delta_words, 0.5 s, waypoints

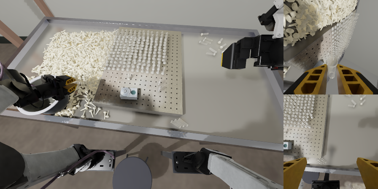R 285 241 216, 2 86 50, 100 0 -4, 94. L -315 424 265, 49 53 69, 9 -82 57, 14. Camera 608, -1 90 43, 100 1 0

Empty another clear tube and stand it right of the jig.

R right 0 tipaway 0 L right 90 down 10 tipaway 8 cw 10 tipleft 17 close 6
